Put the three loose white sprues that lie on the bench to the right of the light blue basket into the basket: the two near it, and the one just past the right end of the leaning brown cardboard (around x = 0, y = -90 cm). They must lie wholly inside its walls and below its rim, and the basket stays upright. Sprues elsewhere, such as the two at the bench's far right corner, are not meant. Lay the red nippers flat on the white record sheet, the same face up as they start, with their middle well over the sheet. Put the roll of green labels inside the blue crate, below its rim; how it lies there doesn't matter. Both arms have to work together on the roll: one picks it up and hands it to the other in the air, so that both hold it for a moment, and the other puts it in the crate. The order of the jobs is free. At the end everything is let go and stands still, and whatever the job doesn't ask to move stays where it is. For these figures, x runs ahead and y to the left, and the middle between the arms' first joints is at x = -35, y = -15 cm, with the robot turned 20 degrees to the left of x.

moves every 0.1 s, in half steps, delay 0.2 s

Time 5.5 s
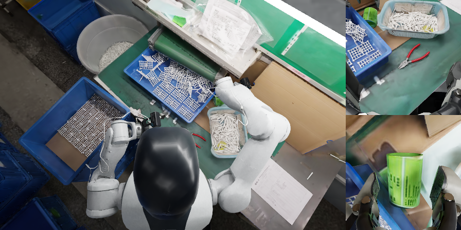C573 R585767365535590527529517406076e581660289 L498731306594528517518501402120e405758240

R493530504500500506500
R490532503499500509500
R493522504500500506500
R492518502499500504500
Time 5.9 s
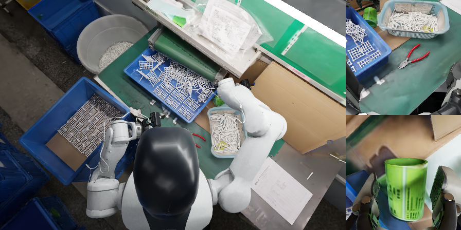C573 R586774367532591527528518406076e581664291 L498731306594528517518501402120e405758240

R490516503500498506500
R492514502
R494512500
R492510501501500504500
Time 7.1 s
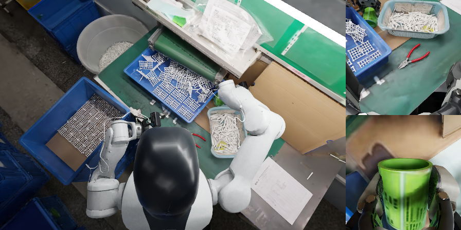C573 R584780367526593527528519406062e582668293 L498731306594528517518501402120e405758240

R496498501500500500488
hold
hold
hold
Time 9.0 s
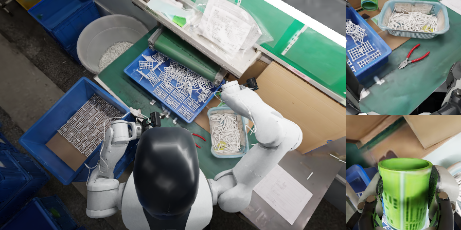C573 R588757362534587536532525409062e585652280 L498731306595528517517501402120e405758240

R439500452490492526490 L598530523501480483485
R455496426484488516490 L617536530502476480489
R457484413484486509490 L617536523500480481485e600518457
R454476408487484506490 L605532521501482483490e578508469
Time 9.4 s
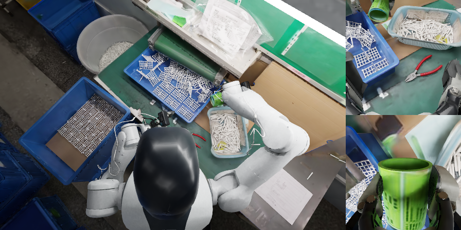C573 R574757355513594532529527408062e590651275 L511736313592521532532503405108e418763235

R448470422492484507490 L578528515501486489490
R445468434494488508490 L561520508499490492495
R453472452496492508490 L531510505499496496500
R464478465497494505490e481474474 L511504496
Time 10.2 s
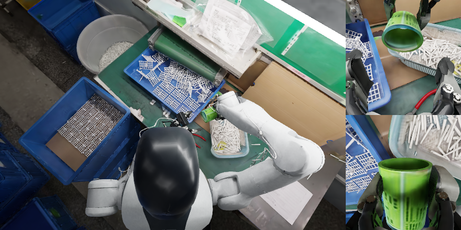C573 R558749332502597523540520411062e590642262 L532743319589511545545500411093e435765229

hold
L523500512
L545504523
L565508534
L573510538
L564508530
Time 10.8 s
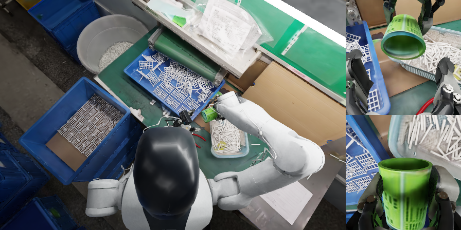C573 R558749332502597523540520411062e590642261 L538743322589511545545500411093e439764233

L549506522
L525504513500500500460e500496527
L510502505500500500460e491498518
L501504502501500502470
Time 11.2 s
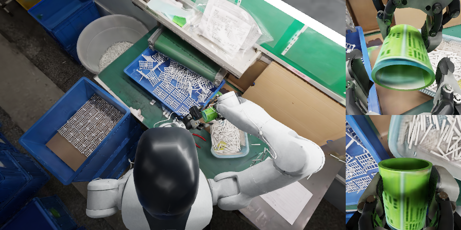C573 R558749332502597523540520411062e590642261 L549744327589510545545500411086e446763240

L499504503501498502481
L499504503501498502481
L499504503501498502481
L499504503
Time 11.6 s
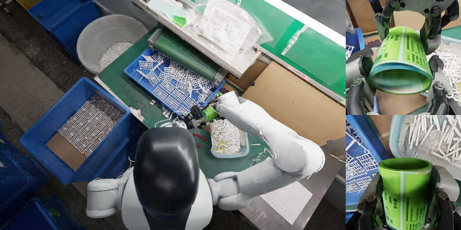C573 R559749333502597523540520411062e590642261 L549744327589510545545500411069e445762241

L499504503
L498504501
L498504501
L499502503
L499502503
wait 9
R497500499500498500527
R497500499500498500527
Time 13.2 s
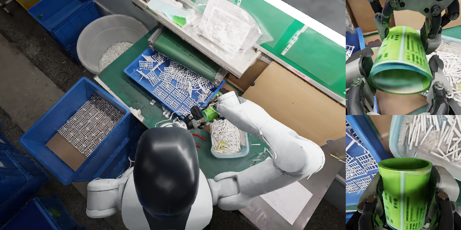C573 R559749332502597523540520411061e590642261 L549744327589511545545501411069e445763241

R501500502500500500519 L472490486
R504498507 L448480470e453510479
R504498505e481488500 L408470469500498500490e435512466
Re479486498 L380466473501494502490
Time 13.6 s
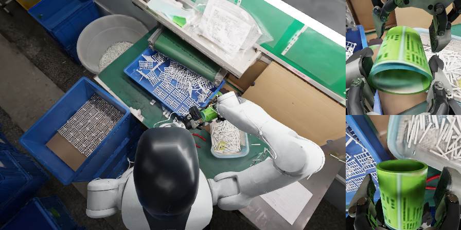C573 R558749332502598522540520411087e590642261 L546744326588512546546500411069e442763240

R501496496499488496500 L365468499499488504490
R492496488496476495500 L362474521496484508490
R483496478492462494496 L362478540494480508490
R481496473489454493500 L364480548497478509490
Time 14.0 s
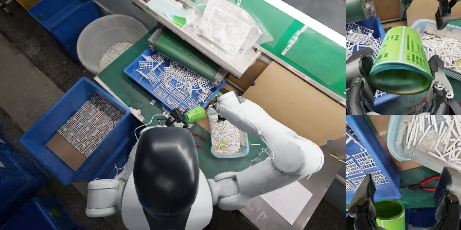C573 R558749331502598522546518413087e589641261 L522739324585516551551500414069e429764233

R478496469491452492493e475484495 L363482552495478510490
R477498467491452492500e458472493 L363482552493478511490
R486498469493450490493 L362482546493476511490
R487500473495450491495 L359484539491474511490
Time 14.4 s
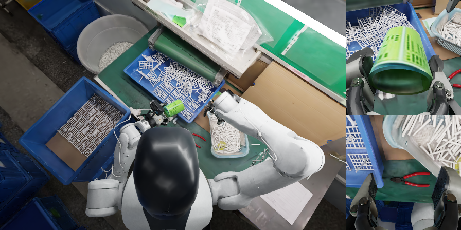C573 R555748326501599517573511432081e589641261 L494737334575525561563499423069e420763234

R481502474496450493492e472482492 L358488529490474514490
R481504474496450493495e466480492 L357490521490474514490
R488508476498450492492 L356492510487474513490
R486510477498450494494 L354494503483474514490
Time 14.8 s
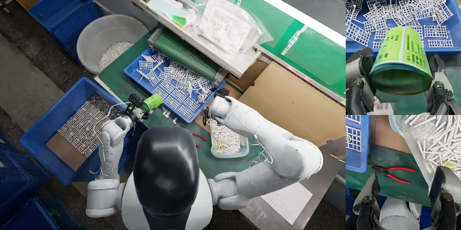C573 R551748322501599515593504463072e585638260 L465736341560537571576499436069e411761236

R486510477499450496490 L353496495483474514490e411458491
R486510477499450496493 L354498490483472512490e401448479
R489510478497450497490 L353508482479472513490
R489512478497450497493 L356508477476474512490
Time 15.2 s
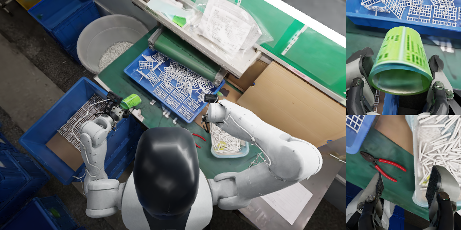C573 R548750319499599517600501500062e584637259 L436736341542551575587499451069e398755236

R489514480497450497490 L357508474476474510490e430444472
R489516478497450497493e510508505 L357508472476472510490e426434467
R491518478497450497490e513510508 L356520469472472511490
R488520476497450499493 L359526467471474507490
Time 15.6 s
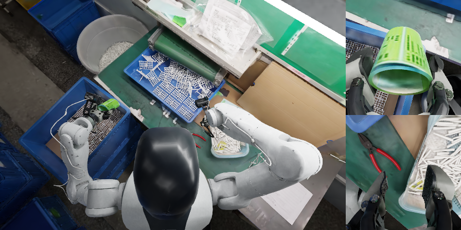C573 R544751317493598517593500537050e584637259 L406738336524566571595499469068e384745231

R488522476497450497491 L364536468468476506490e441420466
R486524477497450497494 L363546466464476505490e442410470
R484528478497448497492 L385576468459482505490
R484534476497448497495 L406598469457486503490
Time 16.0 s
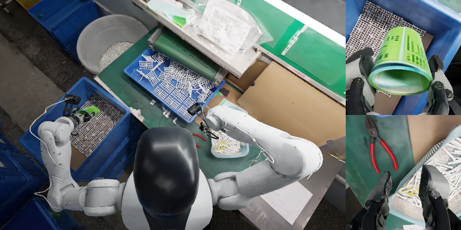C573 R540755314487598515573500568038e586640261 L378744330508581558599500487068e372731226

R481546473496454495500 L443608474461494502490e471434509
R478554471496460495500 L467600481467498502490e471430515
R483550472494470496500e486522547 L477582482473500502490
R488542476494478494500e489520537 L485560486481500500490
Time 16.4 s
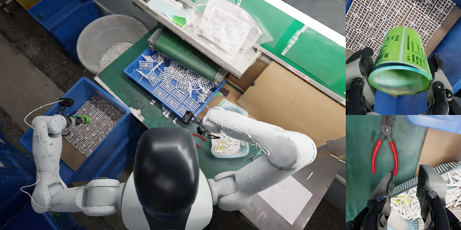C573 R535761311482598511546499589033e585642267 L361762325502594535600500495068e366719226

R497524484496488495500 L497528497492502501490e494474513
R506510492498496494500 L502510499e493476504
R511504494
R511504494 L504504499
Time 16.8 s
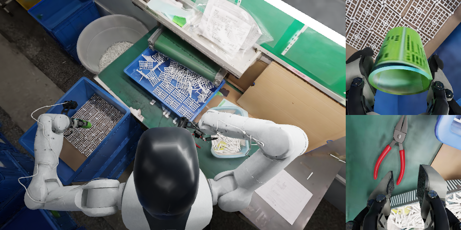C573 R531767309481598507534500594033e584645273 L359772323501597525600500495068e364712229

R512506492 L504502501
R513506494 L504500501
R509504495
R505502496
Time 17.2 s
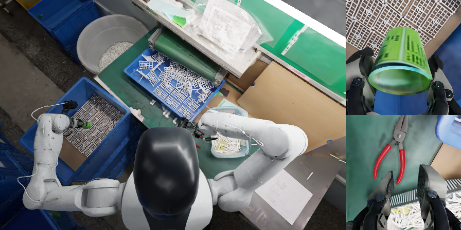C573 R531767308482598507534499594033e583645273 L359772323500597524600501495068e363711229

R504500499
hold
hold
hold
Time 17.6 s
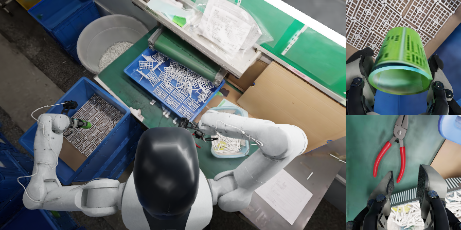C573 R532768308483598506534500594033e583645273 L359772323501597524600501495068e363711230

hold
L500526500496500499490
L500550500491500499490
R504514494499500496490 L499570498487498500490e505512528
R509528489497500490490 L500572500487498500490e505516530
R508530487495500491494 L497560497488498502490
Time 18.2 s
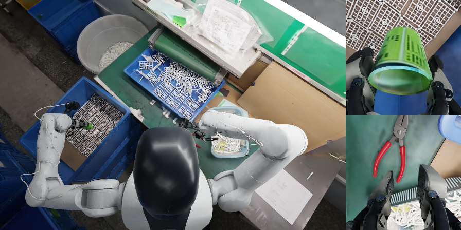C573 R532768308484599506534499594031e582645274 L359778323501598520600500494068e364714232

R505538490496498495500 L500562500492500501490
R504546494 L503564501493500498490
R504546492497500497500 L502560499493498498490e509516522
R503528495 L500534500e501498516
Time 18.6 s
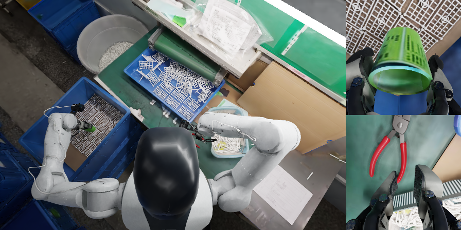C573 R534774306489599505533499594023e579647278 L359791323500599513600501494068e366718237

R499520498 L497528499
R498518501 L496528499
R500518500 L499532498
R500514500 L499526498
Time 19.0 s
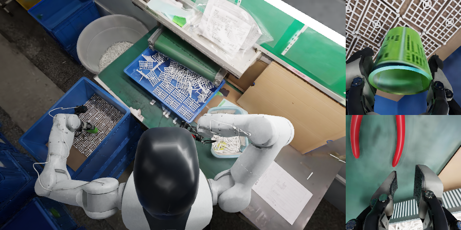C573 R535780306490599503533500594023e577650282 L359799323501599512600500495068e367720239

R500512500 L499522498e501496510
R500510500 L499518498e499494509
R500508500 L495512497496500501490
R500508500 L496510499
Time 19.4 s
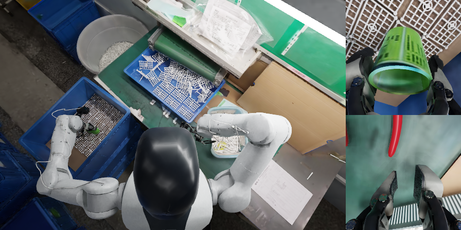C573 R535782306490599503533500594023e577652284 L360804323501599512600499495068e368721240

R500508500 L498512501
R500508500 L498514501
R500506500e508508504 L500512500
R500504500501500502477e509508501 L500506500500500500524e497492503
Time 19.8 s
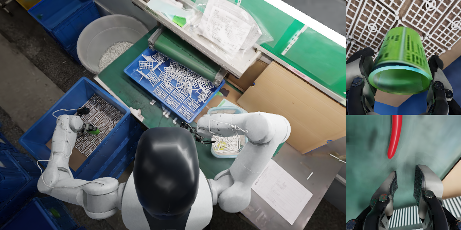C573 R535784306490599503533500594023e577653285 L359806323501599510600500495068e368721241

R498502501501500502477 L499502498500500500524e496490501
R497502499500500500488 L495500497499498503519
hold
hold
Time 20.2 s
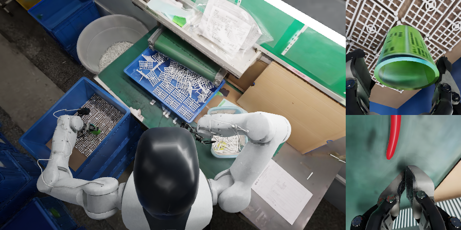C573 R535784306490599504533500594000e577653285 L359807323501599510600500495089e368721242

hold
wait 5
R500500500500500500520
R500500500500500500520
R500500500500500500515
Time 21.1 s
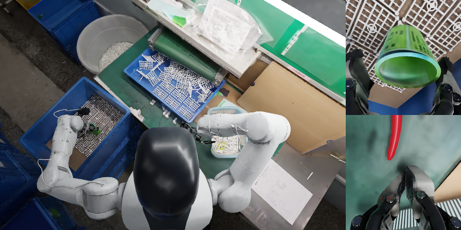C573 R535784306490599504533500594002e577654286 L359807322500600510600500495091e368721242

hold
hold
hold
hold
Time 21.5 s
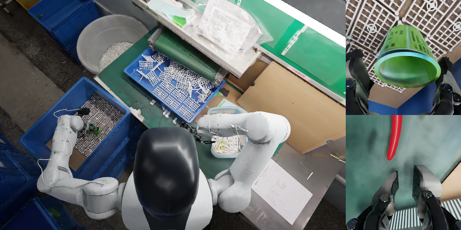C573 R535784306490599504533500594019e578653285 L359807322500600510600500495091e368721242

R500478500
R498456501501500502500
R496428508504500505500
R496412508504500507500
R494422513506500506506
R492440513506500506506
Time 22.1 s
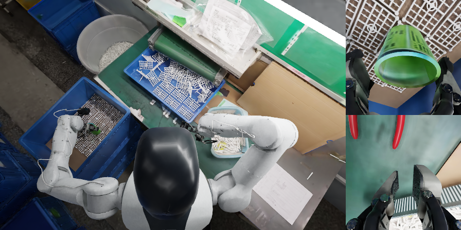C573 R535775305488599503533501594019e580648279 L359807322500600510600500495091e368721242

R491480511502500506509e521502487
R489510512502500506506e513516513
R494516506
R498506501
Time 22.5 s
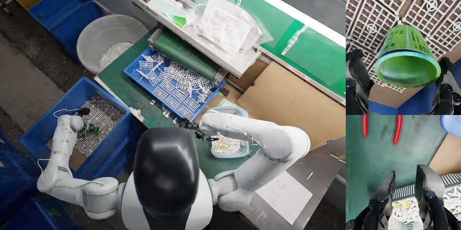C573 R533766307484599506533500594028e584645272 L359807322500600510600500495091e368721242

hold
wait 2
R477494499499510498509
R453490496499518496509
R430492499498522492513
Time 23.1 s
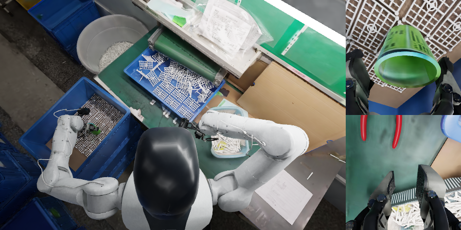C573 R532768307484598506535500594032e584646274 L359807322500600510600500495091e368721242

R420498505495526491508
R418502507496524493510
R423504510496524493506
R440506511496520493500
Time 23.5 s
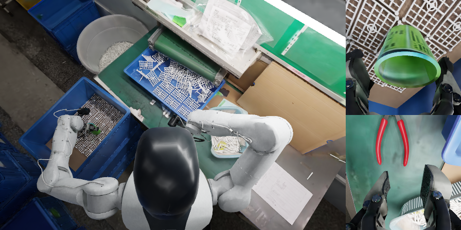C573 R518766308490599506552500585046e573646280 L359807322500600510600500495091e368721242

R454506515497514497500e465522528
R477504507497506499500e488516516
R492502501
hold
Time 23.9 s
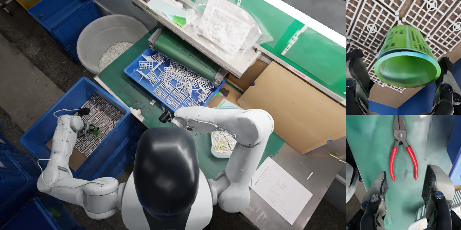C573 R508767311494600505563500577050e563649286 L359807322500600510600500495091e368721242

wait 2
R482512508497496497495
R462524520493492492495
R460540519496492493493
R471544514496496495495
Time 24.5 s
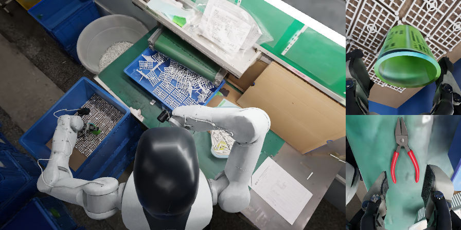C573 R505769312496600503562500578048e560651288 L359807322500600510600500495091e368721242

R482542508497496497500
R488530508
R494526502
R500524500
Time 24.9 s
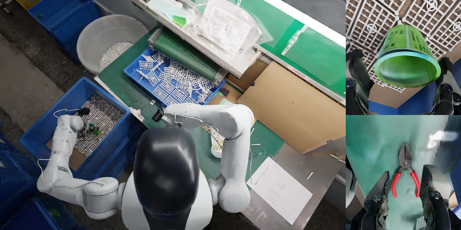C573 R500776315499600501559500581042e551657293 L359807322500600510600500495091e368721242

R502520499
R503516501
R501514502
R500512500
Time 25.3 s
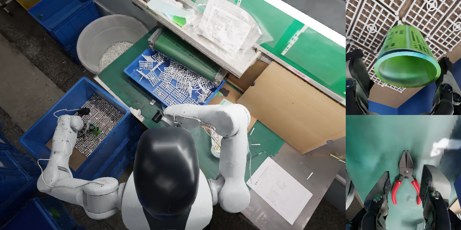C573 R499780315499600501559500581042e550660295 L359807322500600510600500495091e368721242

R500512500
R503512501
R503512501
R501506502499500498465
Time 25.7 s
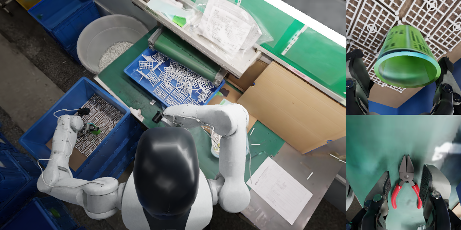C573 R499783315499600500559500581042e549662296 L359807322500600510600500495091e368721242

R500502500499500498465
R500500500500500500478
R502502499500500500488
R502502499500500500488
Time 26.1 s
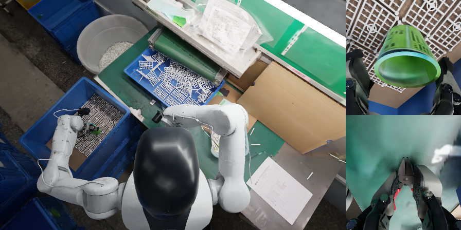C573 R499784315500600500559500581020e548662296 L359807322500600510600500495091e368721242

R502500499500500500488
R502500499
R502500499
R502502499
R502502499
R505470496 L500468500504500499500
R508438493499498498490 L498436501508500499500
R515404495501496502490 L492408502511500503500
R525388494503494501490 L496402501511500501500
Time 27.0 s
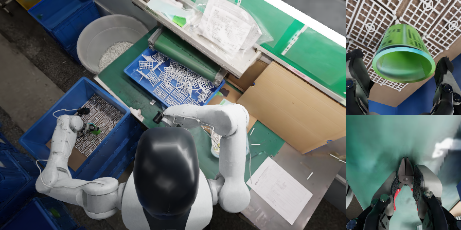C573 R500781314500600500559500581020e550660294 L360803322501599512600499495091e367718240

R561408495503490501490 L496398501511502501500
R588432493503486501490e599458447 L494398500513502502500
R615460491502488499490e607476449 L494400500513500502500
R616474488501488502490 L493402498509500503500
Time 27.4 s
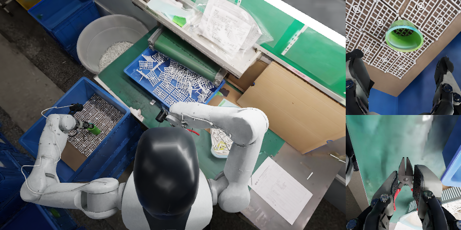C573 R510763312500600500553500585020e562649285 L360783323502598520600499495091e362705234

R620488489500488500490 L496420499507500502500
R618494489500488500490 L496438501507500502500
R617496486501488502490 L496470499
R618496483503488501490 L497492497
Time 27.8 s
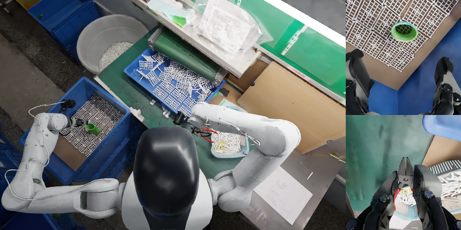C573 R534759310500600500543500590020e582646274 L359766323502596527600499496091e361689230

R617496479502488499490
R616496475500488500490e595540411
R613496472501488502490e592550399
R608496470503490503490
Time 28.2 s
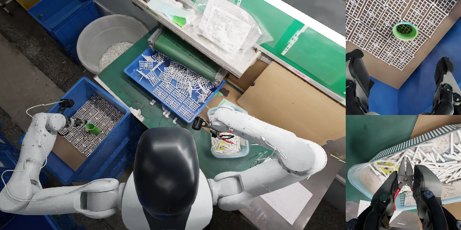C573 R558759305501600499532500595020e600649259 L359763323501596527600500495091e361685229

R609496467503490501490
R610496463503488501490
R609494459503488501490
R607494453503490501490
